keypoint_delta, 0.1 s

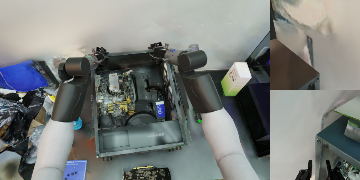R 72 619 556, -48 58 66, 9 78 -62, 27. L -126 628 542, 27 61 75, -8 -76 64, 12. Camera 878, 0 86 50, 100 0 0

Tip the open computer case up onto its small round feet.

R499503506501505496500498501 L497491502499506496498488512
